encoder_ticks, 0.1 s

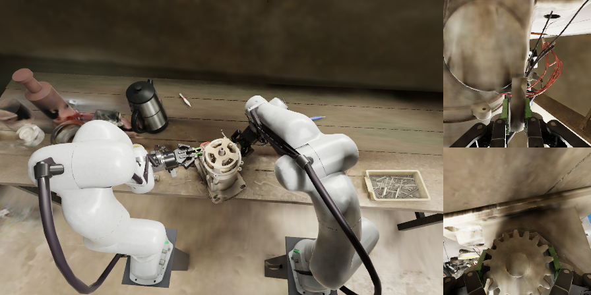R joints 44 35 -25 -109 64 105 48, 450 11 85, -44 59 -68, -87 -48 15, 76. L joints -1 6 9 -160 -102 101 -17, 402 170 170, 39 -91 -16, 91 40 -7, 20. Camera -85 32 1154, 47 3 -88, 6 -100 0
2553,2445,1763,803,2771,3246,2592,76,2042,2118,2155,225,883,3196,1854,20

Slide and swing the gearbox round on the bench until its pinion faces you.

2577,2380,1748,728,2760,3254,2660,35,2019,2088,2136,286,917,3258,1767,0
